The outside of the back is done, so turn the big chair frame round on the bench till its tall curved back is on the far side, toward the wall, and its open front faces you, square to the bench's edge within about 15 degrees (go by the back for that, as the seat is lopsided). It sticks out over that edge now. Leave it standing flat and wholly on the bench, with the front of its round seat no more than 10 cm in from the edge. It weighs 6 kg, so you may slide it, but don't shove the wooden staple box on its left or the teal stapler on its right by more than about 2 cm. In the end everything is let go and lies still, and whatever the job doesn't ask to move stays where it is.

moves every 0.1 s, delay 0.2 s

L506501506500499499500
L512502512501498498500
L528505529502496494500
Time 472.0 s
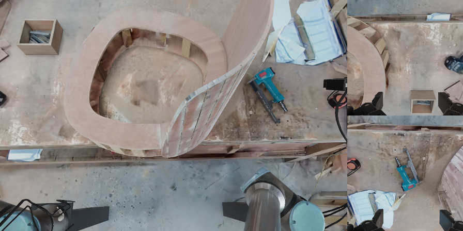C570 R618642327500587550400502497088 L365649322499589545400499499087

L543508543503493491500
L556511556503491488500
L565514565503489486500
L571516570504488484494
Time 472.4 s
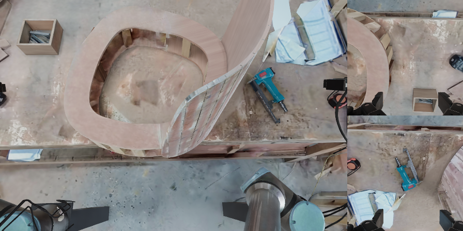C570 R618642327500587550400502497088 L369649326500589546400502497087

L573516573504488483494
L575517574505487482492
L575519575505487482490
L575520575505487481495
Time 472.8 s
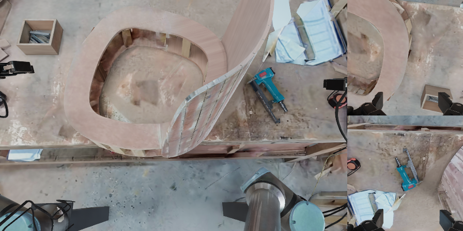C570 R618642327500587550400502497088 L387653344508587549402516486085

L574522575505486481500
L573523575505486480500
L573525575505485480500
L572527575505484479495
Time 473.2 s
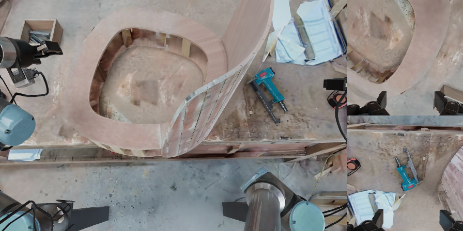C570 R618642327500587550400502497088 L404658362515583554408532477078

L572529575506484478495
L571532575506483477493
L570534575506483477490
L568537574507482475494
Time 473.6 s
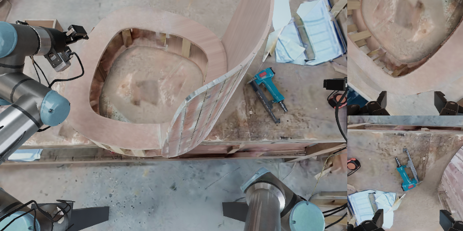C570 R618642327500587550400502497088 L422665380521577559419548467075

L567540574507481474495
L564544572507480473493
L561547570507479472500
L556550566507479472494
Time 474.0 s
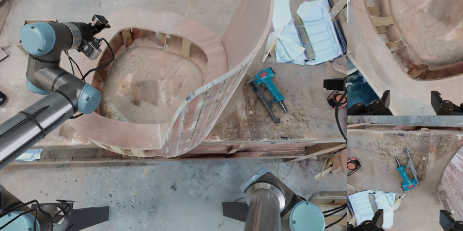C570 R618642327500587550400502497088 L438673398527569567436565459068

L552552562508479471494
L546555557507480472500
L541558554507480473500
L534562548505485480500
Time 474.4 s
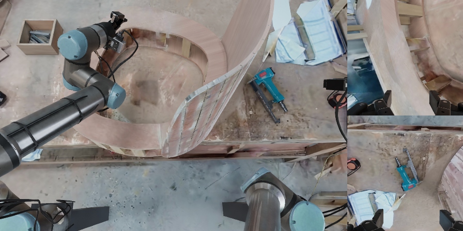C570 R618643327500587550400502497088 L452685414529558576460579454063

L529565543504490487500
L521556533502495493500
L515547525501498496500
L509532516
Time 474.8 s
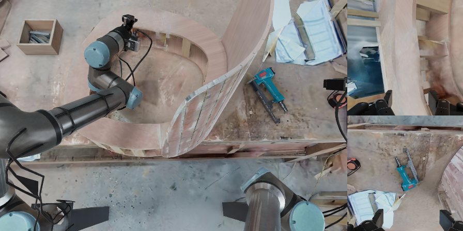C570 R618643327500587550400502497088 L461699426528550582482587454061

L505519509
L502510505
L501505503
L501502501
